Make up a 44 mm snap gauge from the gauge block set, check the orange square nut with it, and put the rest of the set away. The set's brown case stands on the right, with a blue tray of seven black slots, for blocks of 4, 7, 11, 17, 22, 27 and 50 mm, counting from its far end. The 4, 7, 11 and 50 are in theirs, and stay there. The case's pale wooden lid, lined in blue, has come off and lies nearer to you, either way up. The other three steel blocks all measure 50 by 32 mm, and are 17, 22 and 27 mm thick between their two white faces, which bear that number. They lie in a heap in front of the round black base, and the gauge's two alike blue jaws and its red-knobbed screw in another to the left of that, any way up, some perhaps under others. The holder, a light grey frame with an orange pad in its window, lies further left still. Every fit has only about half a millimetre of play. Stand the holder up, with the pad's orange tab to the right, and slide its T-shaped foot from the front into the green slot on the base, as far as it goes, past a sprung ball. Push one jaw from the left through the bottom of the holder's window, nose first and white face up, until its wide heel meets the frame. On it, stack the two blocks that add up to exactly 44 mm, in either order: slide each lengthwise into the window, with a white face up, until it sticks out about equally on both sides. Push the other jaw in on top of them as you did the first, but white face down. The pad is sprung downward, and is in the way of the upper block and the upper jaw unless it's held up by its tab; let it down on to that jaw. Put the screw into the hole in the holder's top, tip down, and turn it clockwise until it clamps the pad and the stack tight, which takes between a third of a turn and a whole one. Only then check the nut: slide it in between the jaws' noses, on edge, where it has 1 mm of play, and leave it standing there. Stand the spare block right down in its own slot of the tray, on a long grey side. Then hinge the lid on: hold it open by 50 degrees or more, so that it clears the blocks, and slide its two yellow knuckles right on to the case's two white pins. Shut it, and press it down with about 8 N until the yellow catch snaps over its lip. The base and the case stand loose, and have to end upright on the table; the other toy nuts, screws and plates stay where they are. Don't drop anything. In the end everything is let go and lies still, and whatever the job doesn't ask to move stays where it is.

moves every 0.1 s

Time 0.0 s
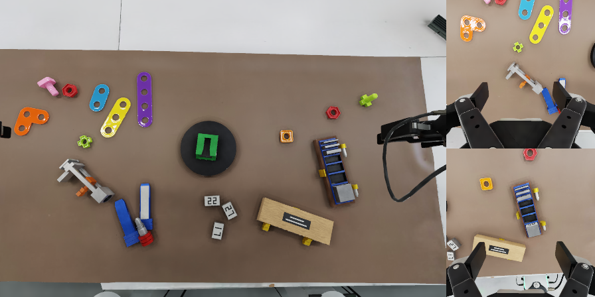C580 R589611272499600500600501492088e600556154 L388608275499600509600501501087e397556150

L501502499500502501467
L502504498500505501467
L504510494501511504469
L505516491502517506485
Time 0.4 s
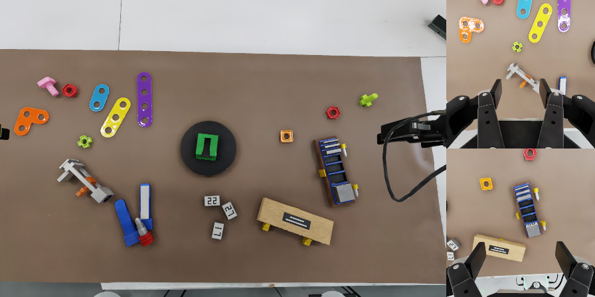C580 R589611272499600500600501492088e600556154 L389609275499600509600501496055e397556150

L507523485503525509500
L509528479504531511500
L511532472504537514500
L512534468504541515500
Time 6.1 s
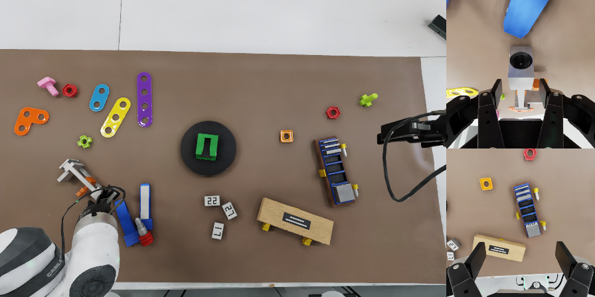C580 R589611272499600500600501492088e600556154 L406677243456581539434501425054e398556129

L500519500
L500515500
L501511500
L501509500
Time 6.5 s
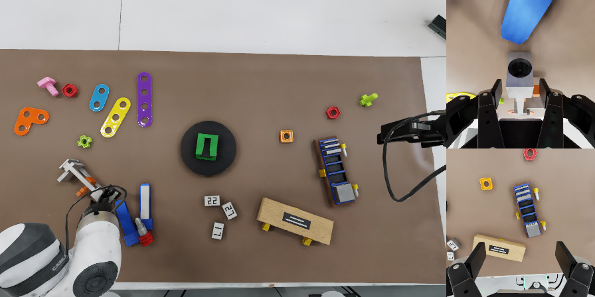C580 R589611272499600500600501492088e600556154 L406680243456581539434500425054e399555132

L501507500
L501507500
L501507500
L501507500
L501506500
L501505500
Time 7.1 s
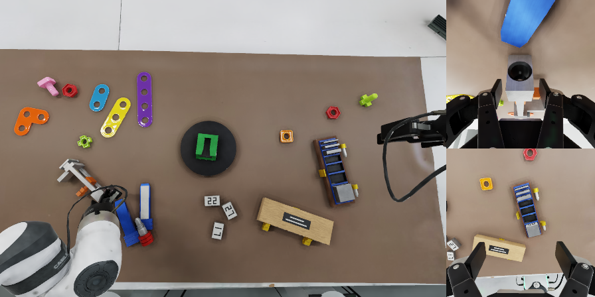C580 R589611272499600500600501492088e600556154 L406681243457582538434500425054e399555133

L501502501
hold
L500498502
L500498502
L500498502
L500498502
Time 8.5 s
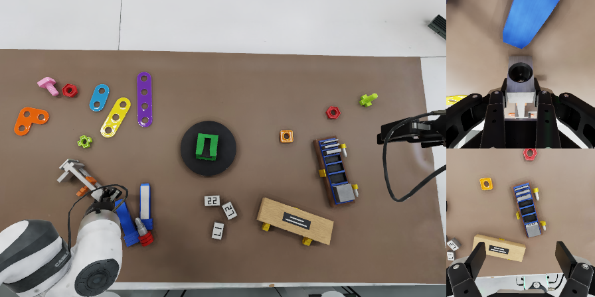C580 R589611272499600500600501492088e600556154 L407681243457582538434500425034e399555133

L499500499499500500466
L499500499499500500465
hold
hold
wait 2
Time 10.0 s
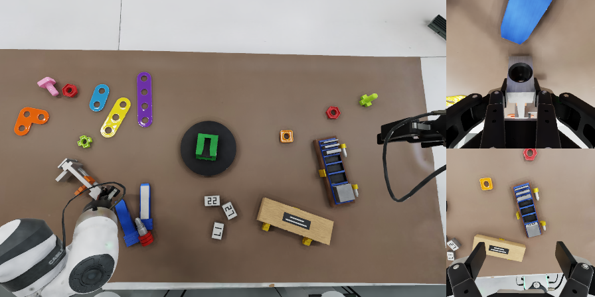C580 R589611272499600500600501492088e600556154 L405680244457583536434498425034e399555133

L485457513503501502490
L481446518505501503490
L478439521506501503490
L474439524506501503490
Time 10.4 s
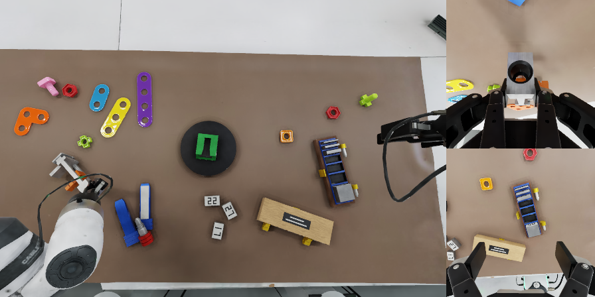C580 R589611272499600500600501492088e600556154 L399671249456582536434497425034e397555131

L471442526506501503490
L470445526505501502490
L470447526505501502490
L474449523505500502490
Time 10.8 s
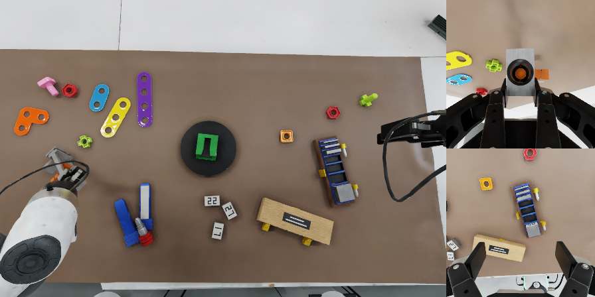C580 R589611272499600500600501492088e600556154 L390659257455581537434498425034e395556129

L478449520505500502490
L485452514504500502490
L490454510504501502490
L495460505504501502490
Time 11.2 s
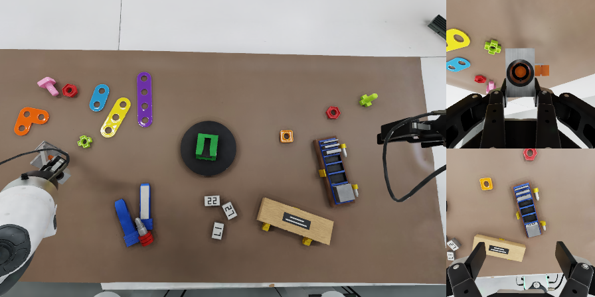C580 R589611272499600500600501492088e600556154 L385650262454581538434498425034e395556129

L498465501504501502490
L500472498504501501490
L501476497504501501490
L502479497504501501490
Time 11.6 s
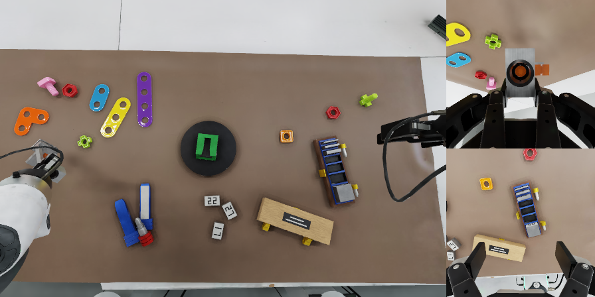C580 R589611272499600500600501492088e600556154 L384647263454580538434498425034e394556128

L502480497504501501490
L502481497504501501490
L502481497504501501490
L502482497503501501490
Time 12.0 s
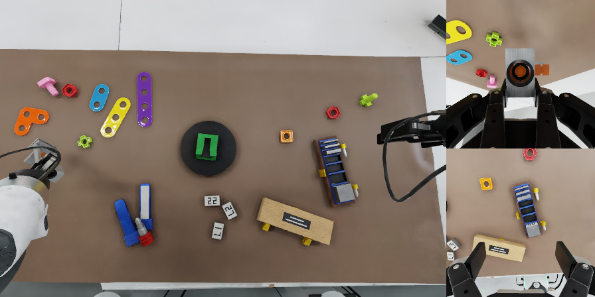C580 R589611272499600500600501492088e600556154 L384645263454580539434499425034e394556126

L502487497
L502493497
L502500498
L502505499
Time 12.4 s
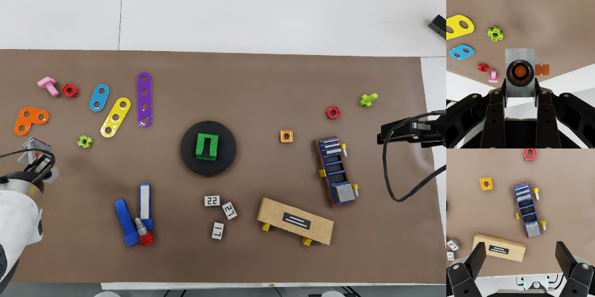C580 R589611272499600500600501492088e600556154 L385641262454579541434500425034e394556123

L501506500
L500505501
L500503502
L500501503
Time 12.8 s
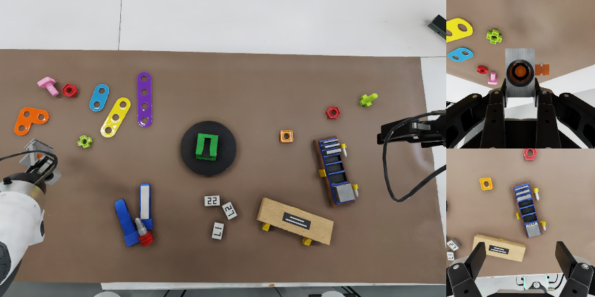C580 R589611272499600500600501492088e600556154 L385642261454579540433499425034e394556123

L500501503
L500501503
L500501503
L500501503
L500501503
L500501503
L500500503
L500501503
L500501503
L499501502
L499500502
L499499502
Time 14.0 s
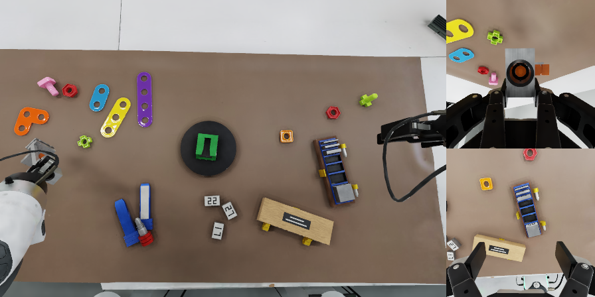C580 R589611272499600500600501492088e600556154 L385643262454579540433499426034e394556124

L499499502
L499498502
L499498502
L499498502
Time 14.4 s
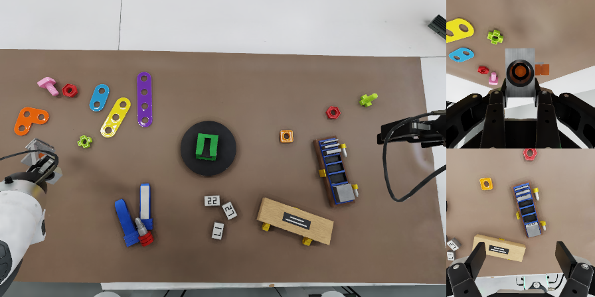C580 R589611272499600500600501492088e600556154 L385643262454579541433500425034e394556124

L499499501
hold
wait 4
L499500500501498499490
L500500499502496498490
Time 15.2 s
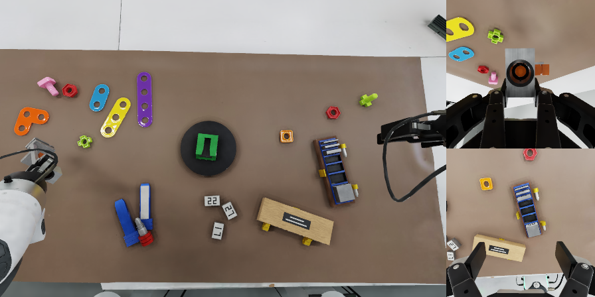C580 R589611272499600500600501492088e600556154 L385643262454579541434501425034e394556124

L500500498504491494490
L501501497506487490490
L502502495508481485490
L504503493510476481490
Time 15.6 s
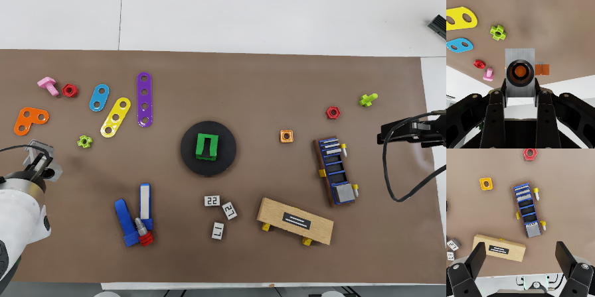C580 R589611272499600500600501492088e600556154 L385643262455580540446511417034e394556124

L506504492511471476490
L507503491513468473490
L507502490513465472490
L507502489513464472490
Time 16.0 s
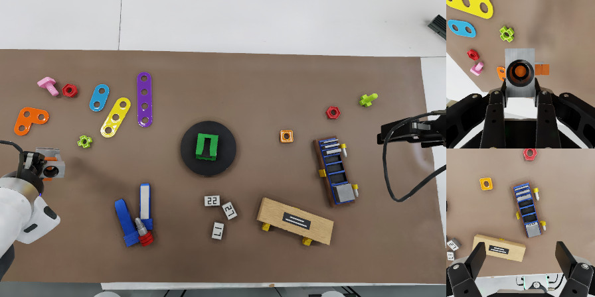C580 R589611272499600500600501492088e600556154 L386644261462585537481532407034e394556124

L507501487512463472490
L508500486511462472490
L508499485511462472490
L508498485510461473490
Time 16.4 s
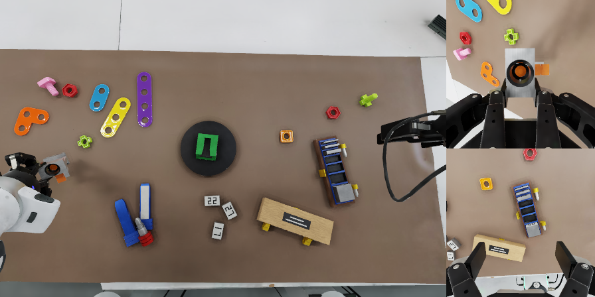C580 R589611272499600500600501492088e600556154 L387646260471590533528541413034e394556124

L509498485509461473490
L509498484508460474490
L510498483507460474490
L510498483506460474490
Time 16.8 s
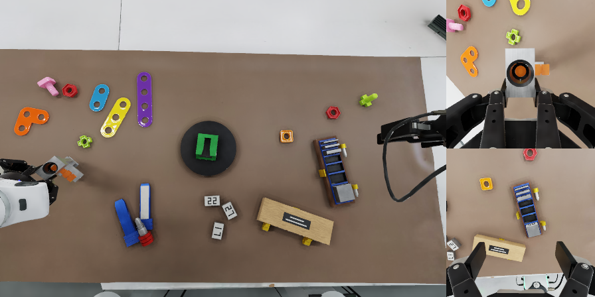C580 R589611272499600500600501492088e600556154 L388647258480593530569535437034e395556123

L511498482505459475490
L511498481504459475490
L511498481502461477490
L512499480501463478490
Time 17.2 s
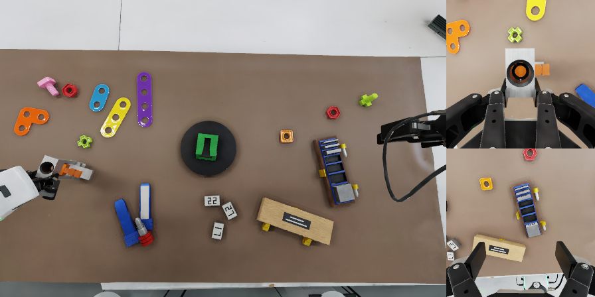C580 R589611272499600500600501492088e600556154 L389648257489595528595519474034e395556123

L511501481500468481490
L512502482500473483490
L511504483500480487490
L511507483500486489490
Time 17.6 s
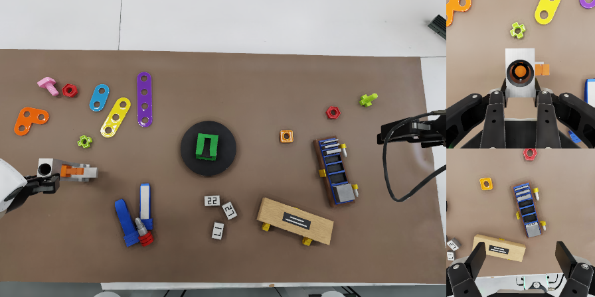C580 R589611272499600500600501492088e600556154 L389649255494596526600506500034e396556123

L510509484500492492490
L510511486500495494490
L510510488501497495490
L510508490501498496490
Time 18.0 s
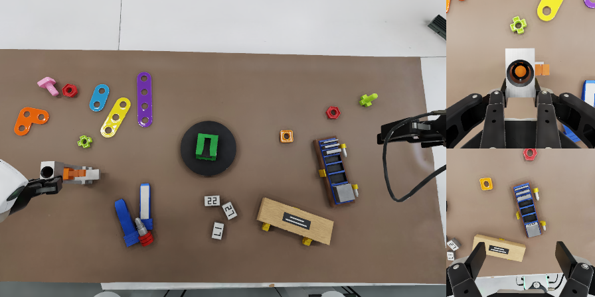C580 R589611272499600500600501492088e600556154 L389652254495597525600504505034e396556123

L510507491502499496490
L509505492501499496490
L509504492501499496490
L508503492501499496490
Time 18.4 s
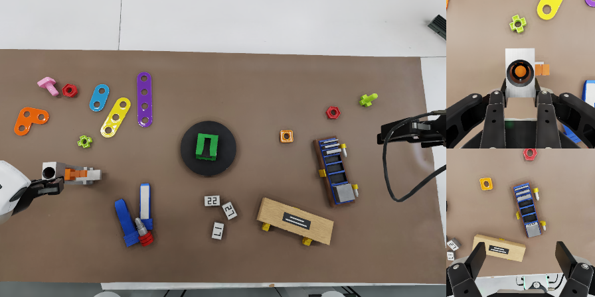C580 R589611272499600500600501492088e600556154 L390653253495597525600504505034e396556123

L509502492501499496490
L509502492501499496490
L509502493501499496490
L507502493501500497490
L505501493
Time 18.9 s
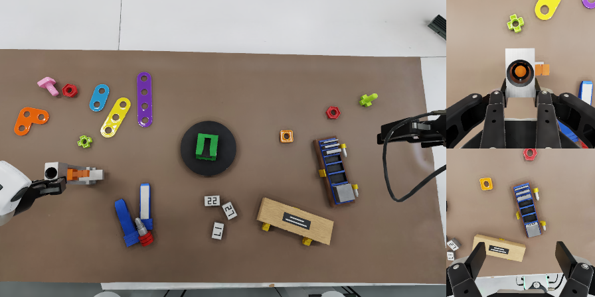C580 R589611272499600500600501492088e600556154 L391653253497597526600501507034e397556122

L503501493
L502500494
L501500495
L500500497
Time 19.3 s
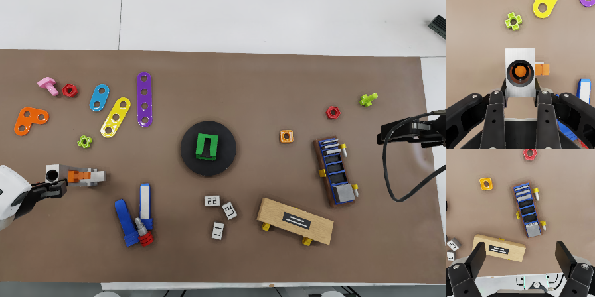C580 R589611272499600500600501492088e600556154 L392653252498596526600500506034e397557120

hold
hold
hold
L500500501500500500540
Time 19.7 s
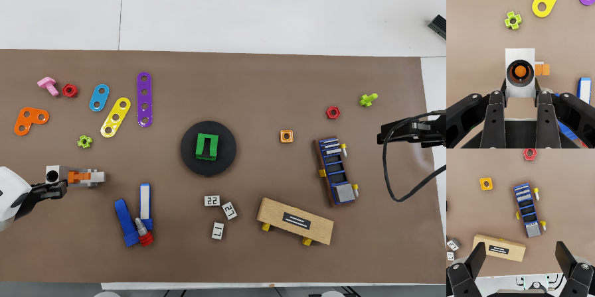C580 R589611272499600500600501492088e600556154 L392653251498596526600500505034e397557120

L500500501500500500540
L500500501500500500540
L500500501500500500540
L500501501500500500532
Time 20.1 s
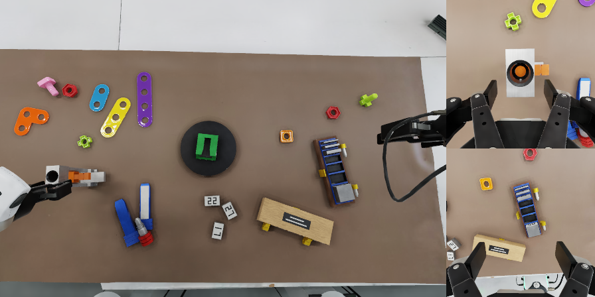C580 R589611272499600500600501492088e600556154 L392653251498596527600500505073e397557119

L500502501499500500520
L500502501499500500508
L500502501
L500502501
L500502501
L500502501
L500502501
L500502501
L500502501
L500502501499503499500
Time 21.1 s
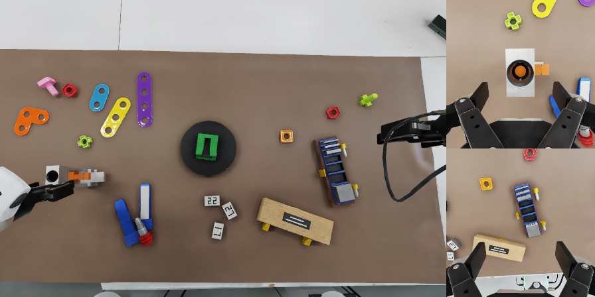C580 R589611272499600500600501492088e600556154 L392653251499596527600500505087e397557120

L500502501499506499500
L500502503499515497500
L501502504498522495500
L502502505498531493500
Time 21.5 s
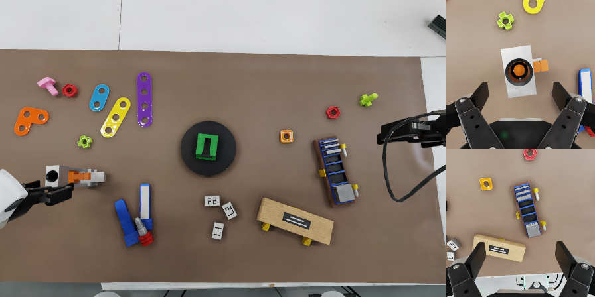C580 R589611272499600500600501492088e600556154 L392654251505597525599498489087e395557120

L502502507499536492500
L502502510501540492500
L502502511502541491500
L503502511504541491500
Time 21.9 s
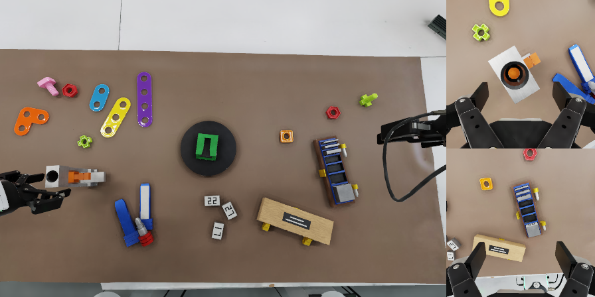C580 R589611272499600500600501492088e600556154 L392654251524595521586489450087e389557124

L503502511505541491500
L502502511507540490500
L502502511508540490500
L501503511510539489500
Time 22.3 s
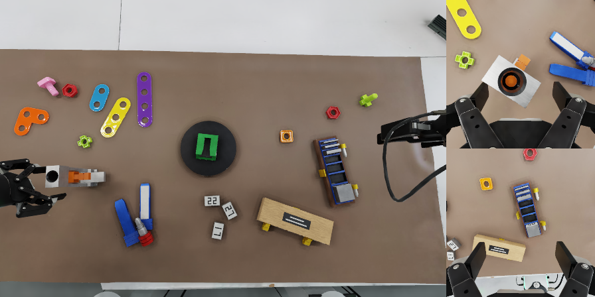C580 R589611272499600500600501492088e600556154 L393655253542589514555487418087e386556132

L501503512512538489500
L500506511513535487500
L500509511513533486500
L499517510511526486500
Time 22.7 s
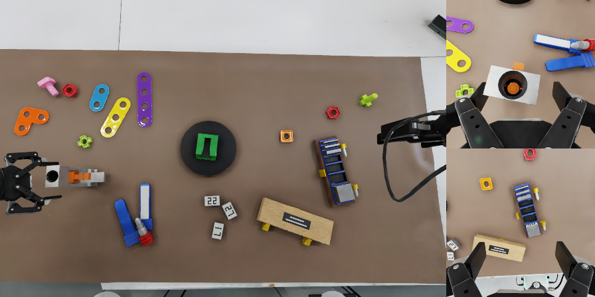C580 R589611272499600500600501492088e600556154 L394656254560579508520495402087e386556142

L499525509509519487500
L499532508505511490500
L500536506502506493500
L499531505499503497500
